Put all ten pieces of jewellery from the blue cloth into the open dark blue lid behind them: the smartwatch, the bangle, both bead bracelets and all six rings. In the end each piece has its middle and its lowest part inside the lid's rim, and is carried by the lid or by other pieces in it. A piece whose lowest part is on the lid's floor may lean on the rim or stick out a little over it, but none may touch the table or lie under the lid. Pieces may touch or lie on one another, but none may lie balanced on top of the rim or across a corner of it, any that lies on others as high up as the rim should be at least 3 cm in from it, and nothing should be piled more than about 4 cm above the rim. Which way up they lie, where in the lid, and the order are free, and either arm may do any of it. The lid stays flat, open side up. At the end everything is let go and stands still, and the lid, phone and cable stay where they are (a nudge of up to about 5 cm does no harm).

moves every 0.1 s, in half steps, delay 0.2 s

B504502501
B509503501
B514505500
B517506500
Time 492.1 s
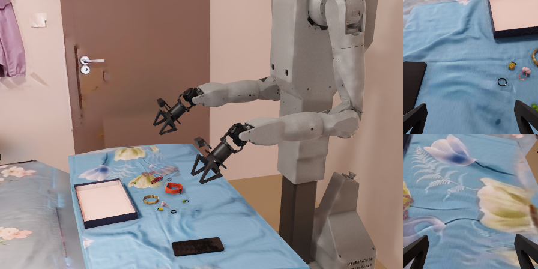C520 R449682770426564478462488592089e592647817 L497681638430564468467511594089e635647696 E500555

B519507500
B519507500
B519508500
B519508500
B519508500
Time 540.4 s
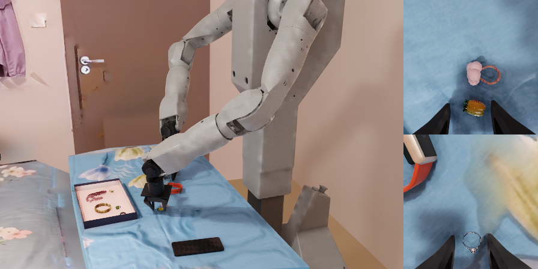C520 R467719716496599490408500540033e481607812 L462719650505595530598500482040e545609600 E500555

R494504500499500502492 L500502500500500500492
R493504502501500503492 L500504500500500500492
R490504503501500504492 L501504498500500500492
R489504502501500504492 L500502500500500500492
R488504504501500504492 L500502500500500500492
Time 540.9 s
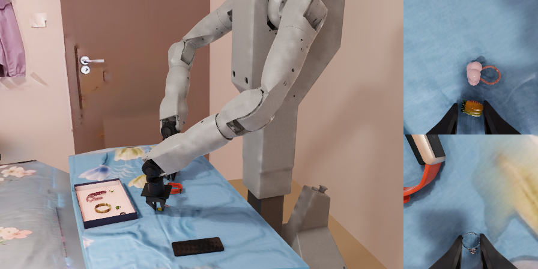C520 R469720715498599490408502540018e481607812 L462719650505595530598500482024e545609600 E500555

R487504502501502504495 L500504500500500500492
R488504504501502504506 L500504500500500500495
R488504504 L500504500500500500495
R488488504 L500492500500500500506
R489470502 L500482500
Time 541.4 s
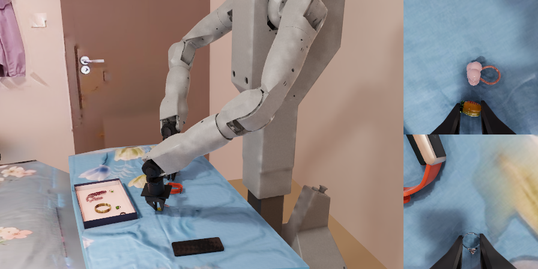C520 R469720715498599490408502540018e481607812 L462719650505595530598501482021e545609600 E500555

R486434493 L494462498501496498500
R480404484 L486444491500492500500
R436420449495504502500 L450442480499474502500
R399452421492506504500 L422450469499458502500
R385484407492508505500 L403478467500440500500
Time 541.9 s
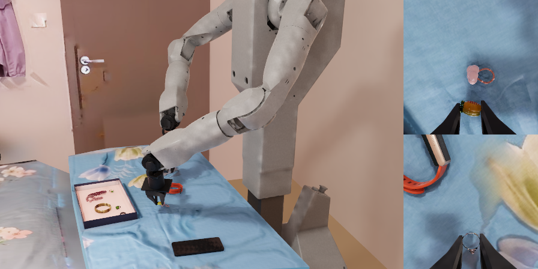C520 R466708714497600491409501541018e479605813 L461712651505595530599500486021e546608598 E500555

R396490394490508503500 L400496476500432500500
R396494394490508505500e457498401 L396506481500422500500
R393496395489510507500e460496398 L407512487503418499500e475548570
R386490397488510509500 L416520491503416497500e478554579
R385488394487512506500 L424528494503416497500
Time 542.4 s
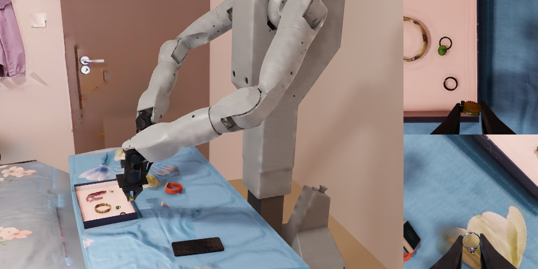C520 R437705692491598485412499548018e471604793 L432704641484595525587502549021e539611606 E500555

R406514408490510505500 L444544503503424497500
R419534417489510507500 L462558512503430497500
R454552445492508505500 L488564517504442495500
R487568472495506502500 L505564521504454495500
R512562490 L510548521503474497500
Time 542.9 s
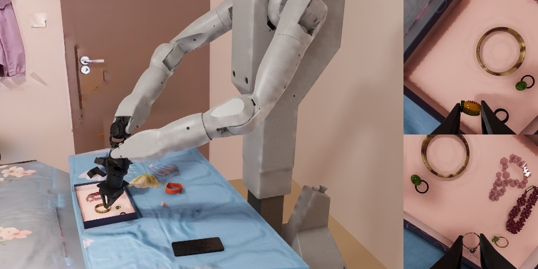C520 R413708672482596476418499557018e468605772 L416711635470595510537502593021e535621625 E500555

R512550502 L509536516503486497500
R504522499 L505518508
R498504495 L498504499
R498498495
R499498496e506510502
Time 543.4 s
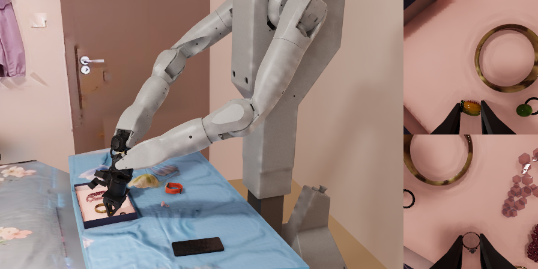C520 R416719672483596476418500557018e471609765 L418719639471595508526500597021e534625634 E500555

R499498496e506510502
hold
R506506502
R502504501
hold
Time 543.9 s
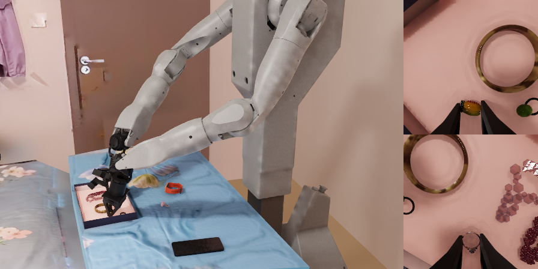C520 R414717671482595476418499558018e471609764 L418719639471595508525499597021e534625634 E500555

hold
L502504501
hold
L500504500
L500504500
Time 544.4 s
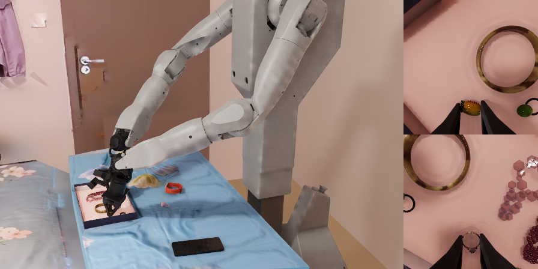C520 R415717671483595476418500558018e472610764 L418718639471595508525499597021e534625634 E500555

L502504501
hold
L500504500
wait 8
R500504500500500500525 L500502500500500500521
R500502500500500500525 L500502500500500500521
R500486500500500500516 L500490500500500500514
R500472500 L502478501
R516440504498502499500 L515456505
R528418517500504500500 L532444505
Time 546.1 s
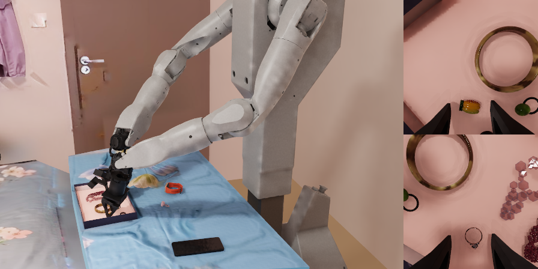C520 R416715670484596476418500557041e472609768 L418716640471595508525499597040e536625631 E500555

R569438532497508501500 L571462522500504500500
R604476546499512502500 L606486526498506499500
R643512552501514496500 L621496523496506499500e590488399
R663534555503514492500e552538580 L632502529496506499500e596494418
R651520546499518496500e551534572 L631504539499508497500e595500439
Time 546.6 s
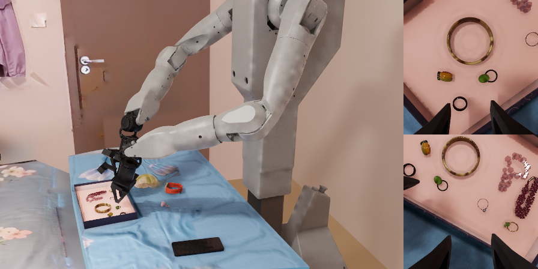C520 R427699675478595476423498564041e473610783 L428706646470595509527499596040e546624619 E500555

R636504541499518497500 L624510541501508498500
R615498535498520499500 L604512536501506498500
R612508538499518497500 L594516534501506498500
R590522533499516497500 L570520525e532488471
R573532527499512497500 L553526517500504500500e512482468
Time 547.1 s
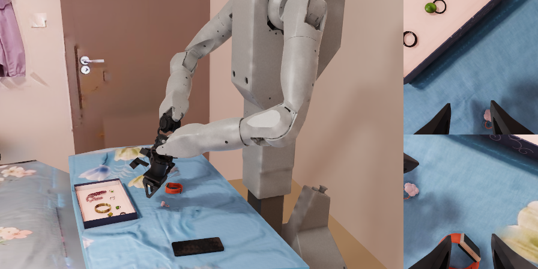C520 R461702685477595480433499574041e485618798 L456707656471595510532500595040e565624607 E500555

R539534514500508500500 L519518501
R514530507 L493512485
R502516501 L491508490
R496508499 L499506497e488492491
R499502497 Le489492490
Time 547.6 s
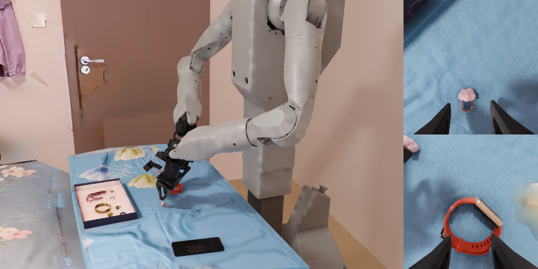C520 R473709690477596482439500579041e492622802 L465711659472595511534499594040e569622603 E500555

R499502496 L497500497
L491496488
L496500492
L501504498
hold
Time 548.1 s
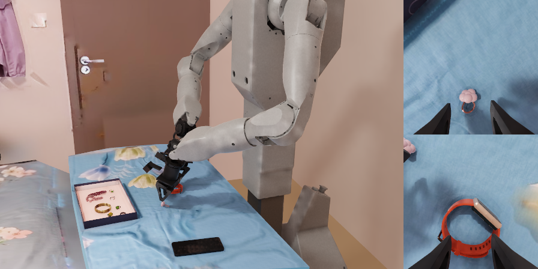C520 R473709690476595482439500579041e492622802 L465712659472595511534499594040e568621602 E500555

hold
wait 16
R498504499500500500540 L500504500500502500507
R497504501501502498540 L502506501500502500507
R497506501501500498535 L502506501500500500505
R497508501500500500516 L502506501e478484484
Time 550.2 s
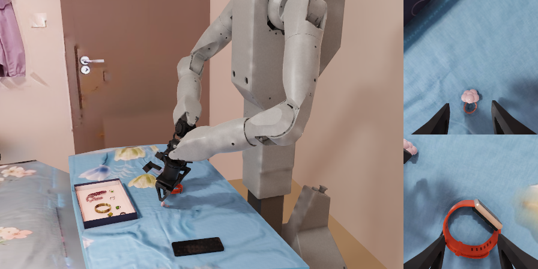C520 R473709689476595481439500579064e492622802 L465712659472595511535500594044e567621602 E500555

R496514501502500501506 L504512501e473480482
R496518501 L497508497
R498524499 L483508489
R500526500 L491518495
R501528503 L499524502e475492497
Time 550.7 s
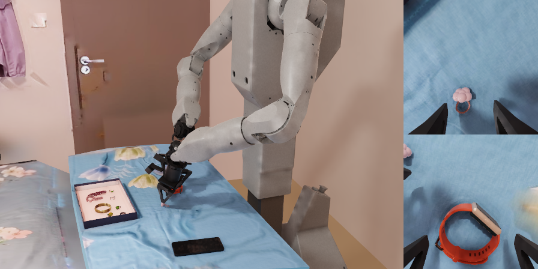C520 R472711689476595482440500580089e492622801 L466714660472595512535499594047e565618599 E500555

R502518501 L503516510e473488492
R502516501 L497508509
R502518501 L479500499
R504522501 L487508502
R505520504 L498514506e481496499
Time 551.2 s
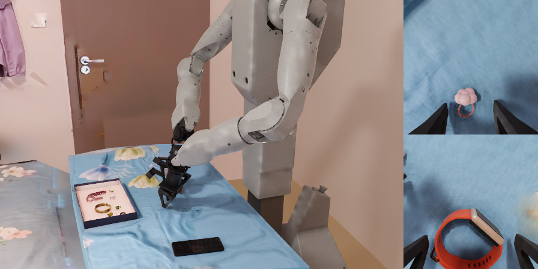C520 R471714689476595482439500580089e492623800 L467718658472596511535499594047e562616598 E500555

R506516502 L503514510e480492497
R506516502 L501510509
R500500500 L500500500500500500500 B500500500
R500500500 L500500500500500500500
hold
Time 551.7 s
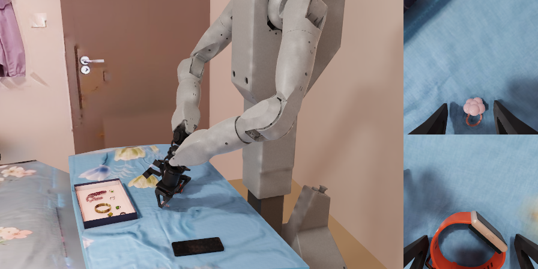C520 R471717689476595482440500580089e493624799 L464718657471595510534501594047e560615598 E500555

R501506503
R503506503 L503504503
R501506504 L502504505
R504508506 L503506503
R505512508 L503510503
R506512506 L505510504
R504512506 L505510504
R507510505 L503508503e489494496
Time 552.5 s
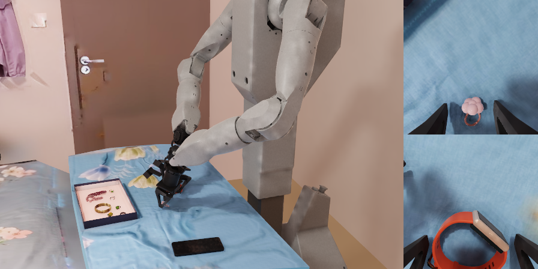C520 R471717689476595482439500580089e493624799 L465718658471595510535500594047e560615598 E500555

R505508504 L501506503e487494495
R504506501
R504506501 L494500500
R504506501
R501504503 L502504505
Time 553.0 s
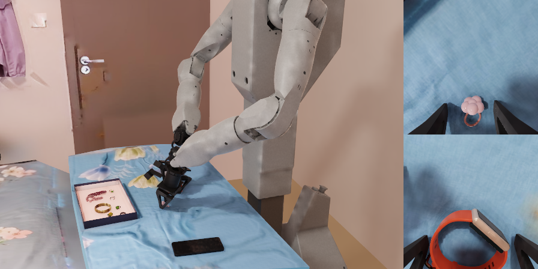C520 R471717689476595482439500580089e493624799 L465719658470595510535501594047e559614598 E500555

R501504503 L501504504
hold
hold
hold
hold
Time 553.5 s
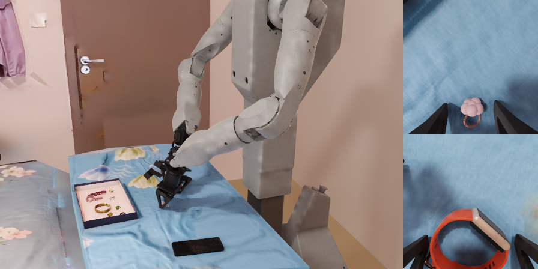C520 R472718689476595482439500580089e493624799 L465719658470595510535501594047e559614598 E500555

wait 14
R500504500499500502495 L500502500500500500495
R500504500499500502495 L500502500500500500495
R502504501500500500492 L500502500500500500492
R500502500500500500492 L500502500500500500492
R498502499500500500492 L501502498500500500492
R498502499500500500492 L501502498500500500492
R498502499500500500492 L501504498500500500492
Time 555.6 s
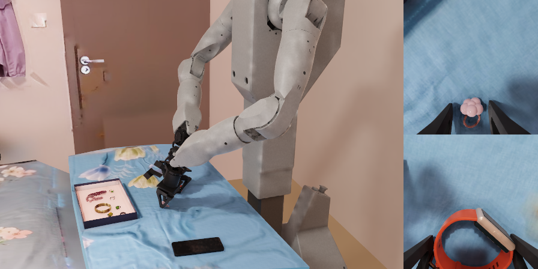C520 R472718689476595481439500580077e493624799 L465719658470595510535501594034e559614598 E500555

R500502500500500500492 L501504498500500500492
R498502499500500500492 L500504500500500500492
R498502499500500500495 L500502500500500500492
R500504500500500500495 L500502500500500500492
R500502500500500500506 L501504498500500500492
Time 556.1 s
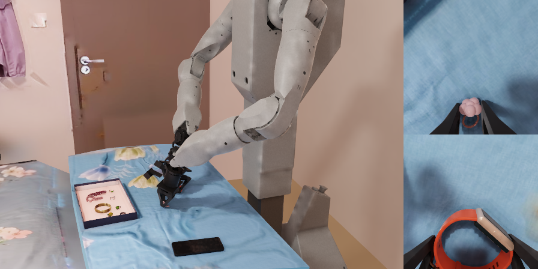C520 R472718689476595481439500580073e493624799 L465719658471595511535500594021e559614598 E500555

L500504500500500500495
L500502500500500500495
R500486500 L500488500500500500506
R500470500 L500474500
R494434498 L484450492
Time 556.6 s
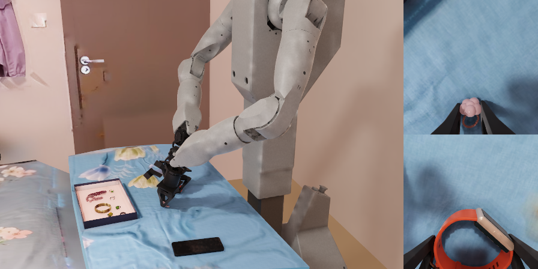C520 R472717689476595482439500580073e493624799 L465719658471595511535500594020e558614598 E500555

R484404496 L463432480499498502500
R434412478 L418444457498490506500
R390438464496502505500 L388468446500486506500e438478505
R360474458498504506500e462490452 L378494445500482506500e426488522
R363488450496502505500e464494440 L370494453501480509500
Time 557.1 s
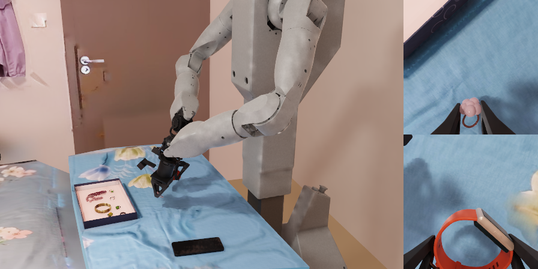C520 R464701687476596482440500580073e488620799 L454708652470595510530500595020e554611597 E500555

R370500448498502506500 L366492458502476511500
R374502450499502504500 L378500462504476508500
R366498447496504505500 L380502461501476509500
R362494446496504505500 L380502461501474509500
R384522456498504506500 L394512470501476509500
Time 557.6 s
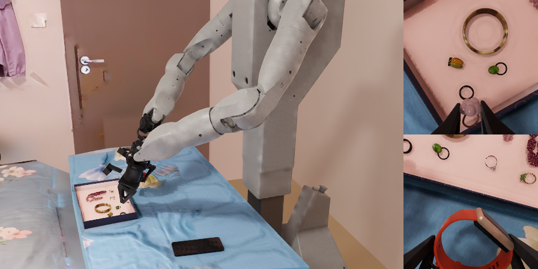C520 R435701678474595481441500581073e481617787 L427707641463593505513500599020e539610605 E500555

R411550463498502506500 L401518474501478509500
R458568476 L436536489500484506500
R497582490500502500500 L464550500501486504500
R508562495 L488546509501492503500
R505542498 L501540509
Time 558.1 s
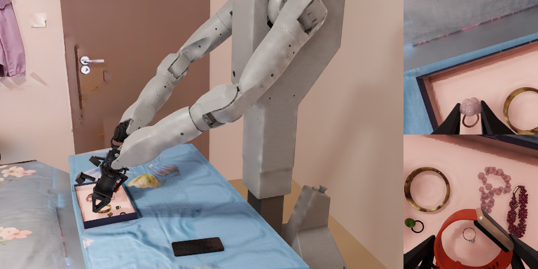C520 R412709670470593479443500582073e476615769 L405711632456590498493499600020e525611621 E500555

R501518496 L502522507
R498506495 L500510500
R496502499
R496500499
R496500499
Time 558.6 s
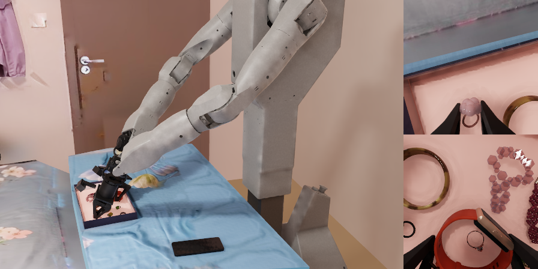C520 R414717670470593479443500582073e478617765 L405717634456590498491498600020e522613628 E500555

R496502499
R496500499
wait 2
R498502499499500502514 L500502500500500500514
R498502499499500502512 L500502500500500500512
R500488500500500500508 L501488498500500500508
R501472503 L501476498
R493446525 L515452488
R481432557 L528434470
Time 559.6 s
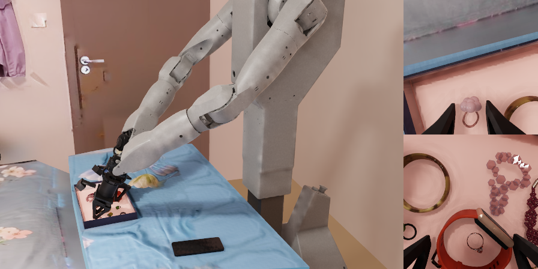C520 R414715669469593479443500582085e478616767 L405716634456590497491499600031e524612626 E500555

R464444604502498501500 L562438442499500496500
R455462635 L589454420499500491500
R454474649504498499500 L606466409500500489500
R458474651 L618474411500502489500e602480397
R464476634505496498500 L610474419500502489500e593474408
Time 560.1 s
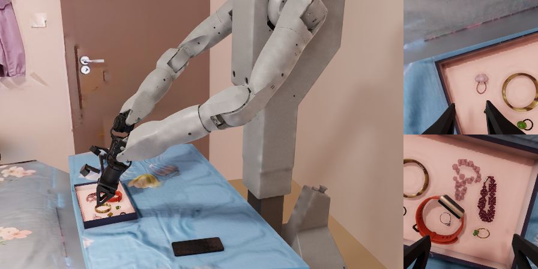C520 R409700685470593477442501581085e474610785 L413701628456590498493499600031e534609608 E500555

R467476620 L603474427500504489500e583468419
R469480597 L580478438499502491500
R480484573500498500500 L559482449498502493500
R490494550 L536492471
R497498537 L524494487
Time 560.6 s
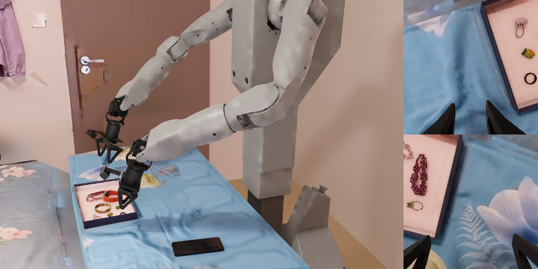C520 R400694713471593479441500581085e473601806 L435696612464593498495500600031e552603591 E500555

R500502517e492486510 L513498494e504484484
R504504506e490490503 L507500498e498486489
L502500494
R497498497 L492492493
L496496494
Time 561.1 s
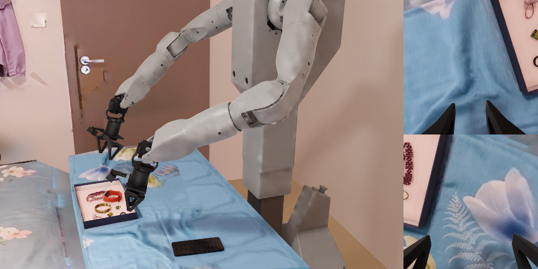C520 R400694719472594480440499580085e472598811 L441696610466594498496500600031e555600587 E500555

R503504499
R503504499
R502504501
R502504501
R502504501
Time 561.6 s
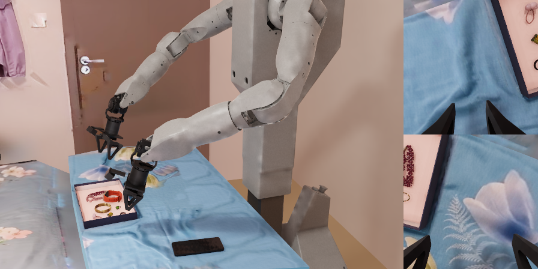C520 R399694719472594479440499580085e472598810 L440695609466594498496501600031e555600587 E500555

hold
hold
hold
hold
hold
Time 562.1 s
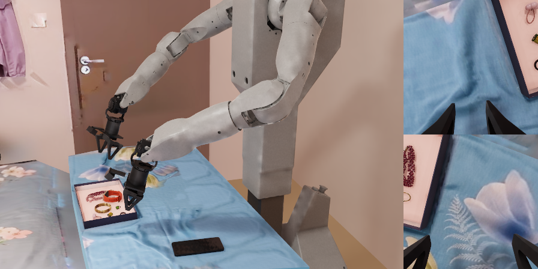C520 R399694719472594479440500580085e472598810 L440695609466594498496501600031e555600587 E500555

hold
hold
hold
hold
hold
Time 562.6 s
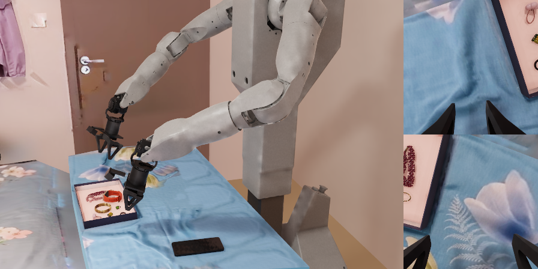C520 R399694719472594479440500580085e472598810 L440695609466594498496501600031e555600587 E500555

hold
hold
hold
hold
hold
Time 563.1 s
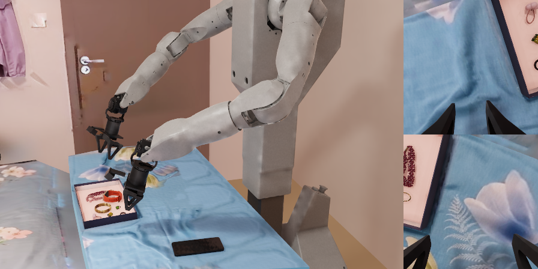C520 R399694719472594479440500580085e472598810 L440695609466594498496501600031e555600587 E500555

done
